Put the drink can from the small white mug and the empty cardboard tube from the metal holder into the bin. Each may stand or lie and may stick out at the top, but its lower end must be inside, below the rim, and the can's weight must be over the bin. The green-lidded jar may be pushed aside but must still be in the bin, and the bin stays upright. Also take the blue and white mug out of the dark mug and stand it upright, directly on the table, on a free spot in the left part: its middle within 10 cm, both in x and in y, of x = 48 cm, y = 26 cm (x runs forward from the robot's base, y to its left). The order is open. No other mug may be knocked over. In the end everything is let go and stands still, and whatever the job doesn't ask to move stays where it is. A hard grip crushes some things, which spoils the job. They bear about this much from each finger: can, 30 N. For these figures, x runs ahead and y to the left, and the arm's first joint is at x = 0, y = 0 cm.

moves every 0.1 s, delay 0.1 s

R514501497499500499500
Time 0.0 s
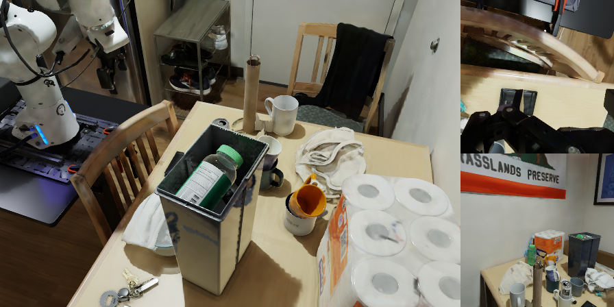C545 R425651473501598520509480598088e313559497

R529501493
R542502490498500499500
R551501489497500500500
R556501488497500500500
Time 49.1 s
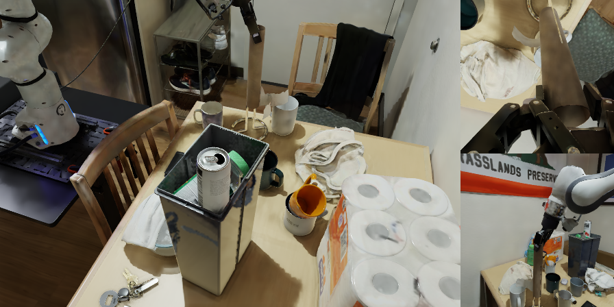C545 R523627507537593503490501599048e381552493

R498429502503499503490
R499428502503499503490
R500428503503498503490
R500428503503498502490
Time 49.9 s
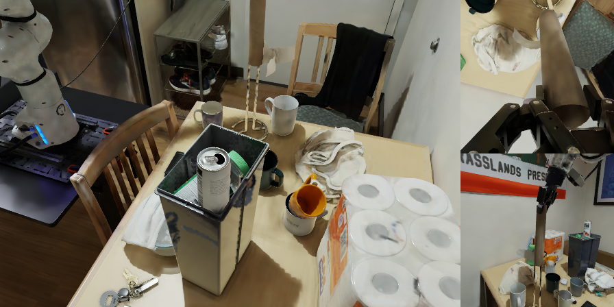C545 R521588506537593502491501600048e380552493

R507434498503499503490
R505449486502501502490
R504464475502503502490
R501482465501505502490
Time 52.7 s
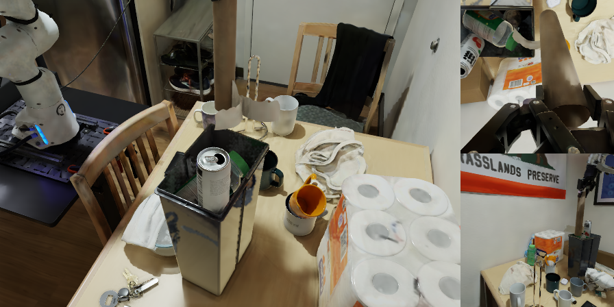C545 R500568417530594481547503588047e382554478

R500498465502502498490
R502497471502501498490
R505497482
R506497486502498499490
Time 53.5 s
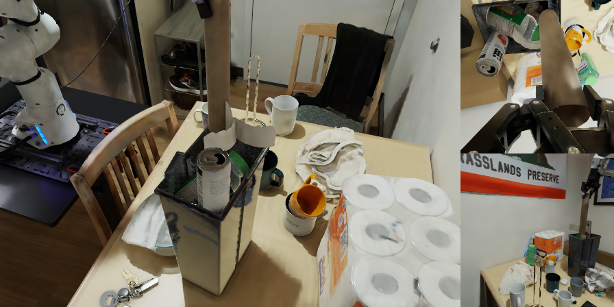C545 R497568402529593478555502584047e385556474

R502498493503497500490
R502498494503497500490
R502498494503497500490
R503498496503497500490
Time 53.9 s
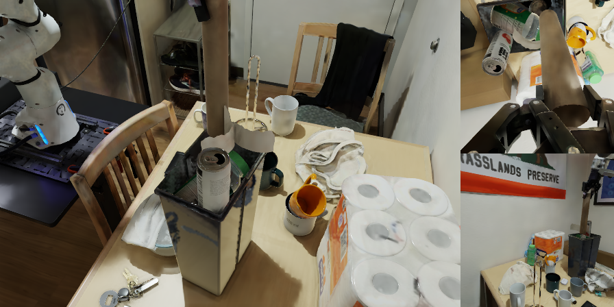C545 R497568399529593477556503583047e386557473

R504498499503496500490
R504498502503496499490
R504499503503495499490
R504499503503495499490
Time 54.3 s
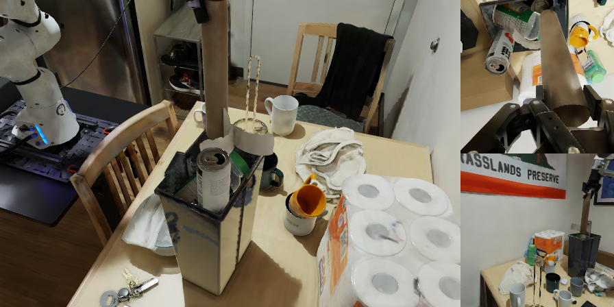C545 R497568398529593477557503582047e387557472

R504499503503495499490
R503499502502496500490
R502499501501497500490
R502499501
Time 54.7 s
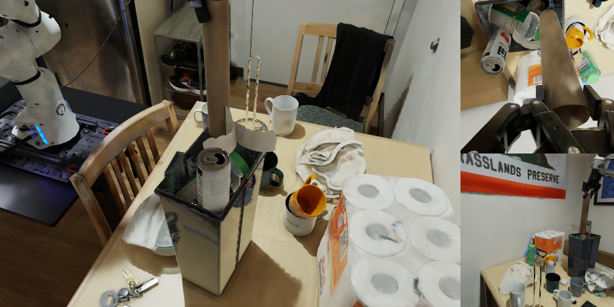C545 R497568399530593480555500584047e387558472

hold
hold
hold
hold
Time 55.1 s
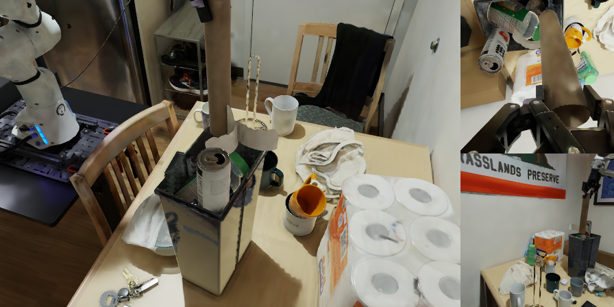C545 R498567399530593481553500585047e388558471

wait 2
R499512503501500501490
R499524506501500502490
R498536506
R498542505
R494544508498501500490
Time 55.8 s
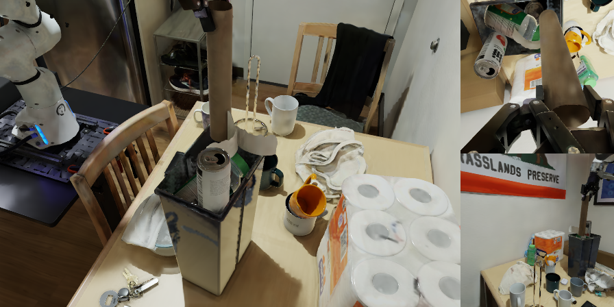C545 R499573399529594482553500585047e388558472

R489542513497501499490
R485539517496501499490
R482535519495501499490
R482530518495502499490
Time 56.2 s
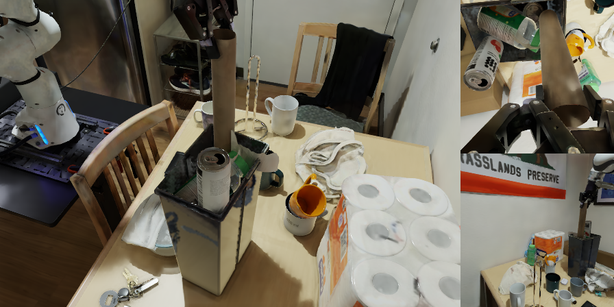C545 R500585399530594482552500585047e383555474

R483521516496502499490
R485518514497502499490
R487516512497502499490
R488515510497503499490
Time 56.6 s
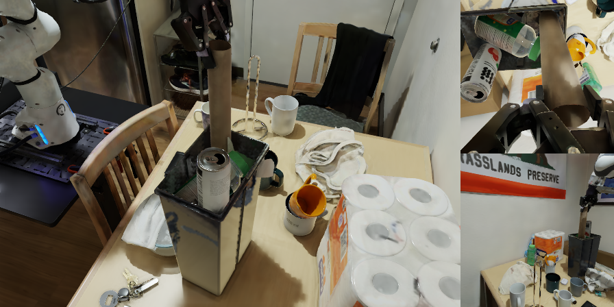C545 R498591402530593480552502586047e378553477

R490515510497503499490
R490514510497502499490
R491513510496502499490
R491513510496502498490
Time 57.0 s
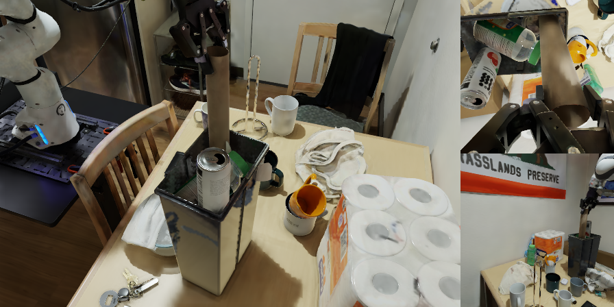C545 R497594403530593479552502585047e376552478

R491510510497502499490
R491507509497502499490
R491505508498502499490
R492503507498502499490
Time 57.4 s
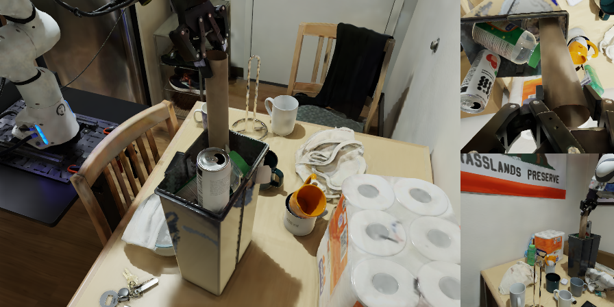C545 R497596403531593478552503586047e374551479

R493503507498503499490
R493503507498503499490
R493504507
R493506505
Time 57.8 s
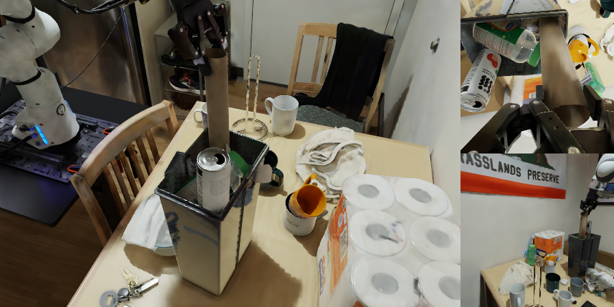C545 R496596404532592476553503585047e373551480

R495507503
R497506500
R500504499
R502502499
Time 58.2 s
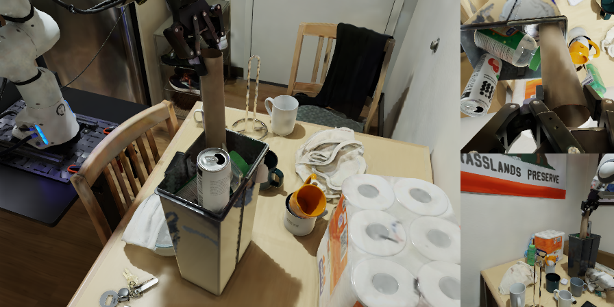C545 R495597405531592476554504584047e370550481

R502500498
R502500498
R502499498
R502499498
R502499499
R502499499
R502499499
R502499499
R502499499
R502499499500499500540
R502500499500499500540
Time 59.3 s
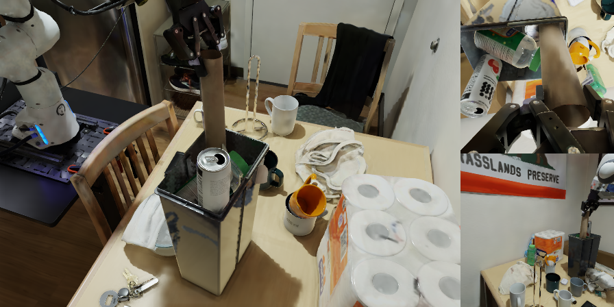C545 R494597405531592476554504584047e370550481

R502500499500499500540
R501500499500499500534
R501500499500499500525
R500500500500499500517
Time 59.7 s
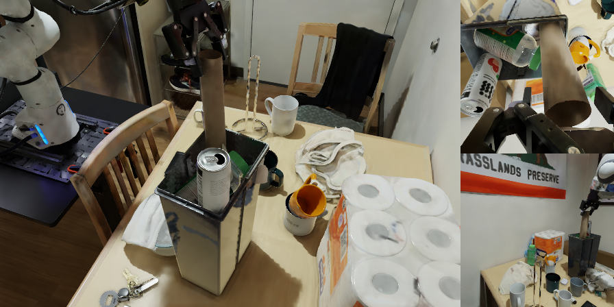C545 R495597405531592476554504584075e371550481

R500500500500499500508
hold
hold
hold
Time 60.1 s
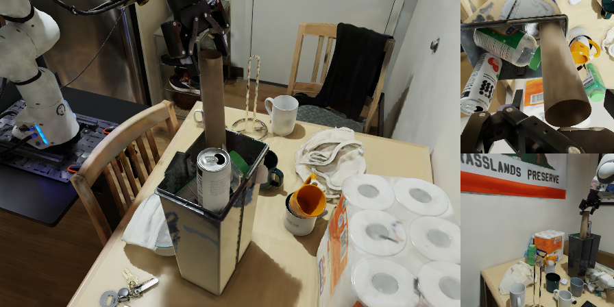C545 R495597405531592476554504584088e371550481

hold
hold
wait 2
R493483505
R487466510
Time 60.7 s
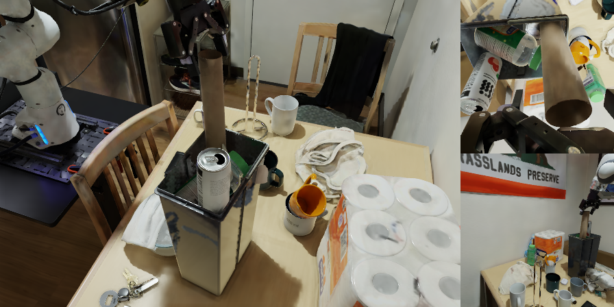C545 R495597405532592476553504584088e370550481

R479458516
R472456521
R468462524
R466469525
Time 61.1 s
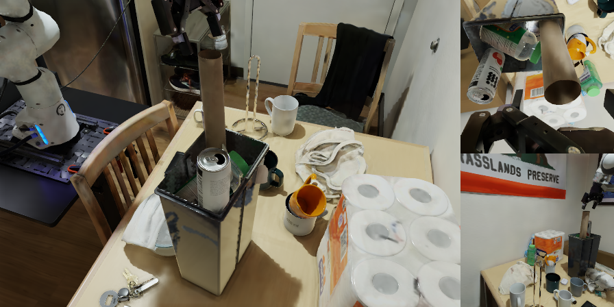C545 R491586407533591476553503585088e367550482

R474482519
R482493513
R488501508
R491506506
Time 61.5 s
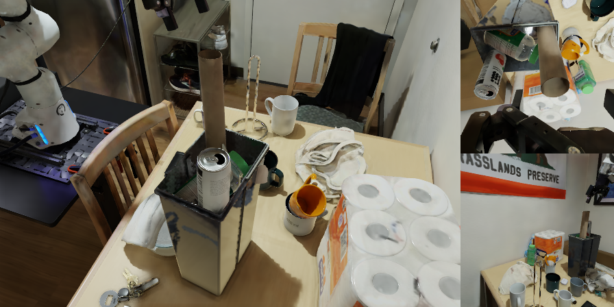C545 R486578412533591477553502585088e362549485

R492505504
R493502503
R495499502
R497498501
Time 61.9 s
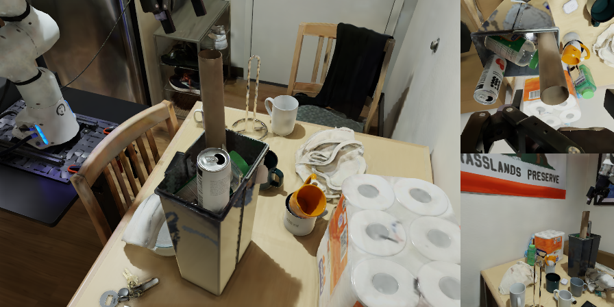C545 R484580413532592477552504585088e361548485

R499498500
hold
R501500498
R502501498
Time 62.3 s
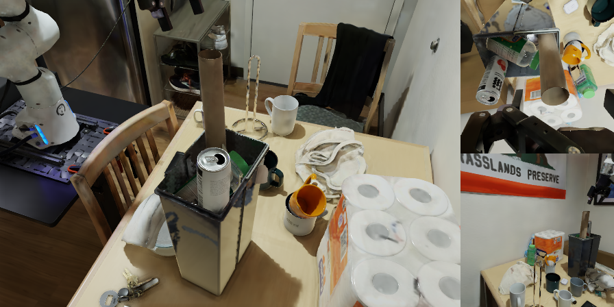C545 R483580413532592476553504585088e360548486

R502501499
R502500498
R502500498
R502500498
R502500498
R502500498
R502500498
R502500498
R502500498
R502499499
R502499499
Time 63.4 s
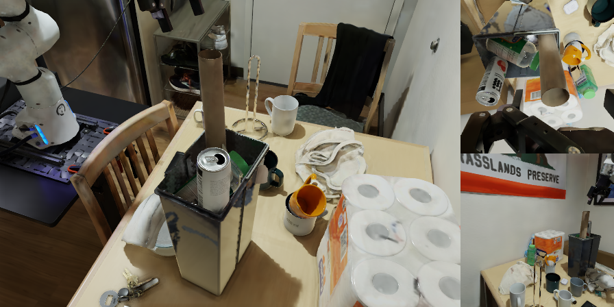C545 R483580413531592476553504584088e360548486

R501498499
R501498499
R501498499
R501498499
R501499499
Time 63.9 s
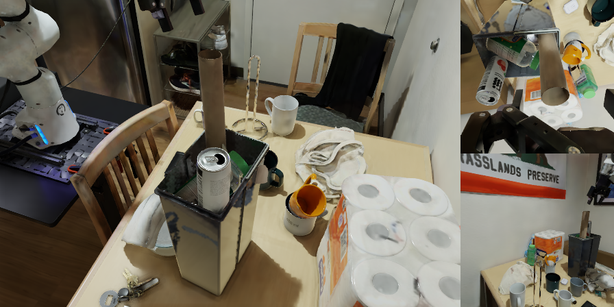C545 R484580413532592476553504584088e360548486

done
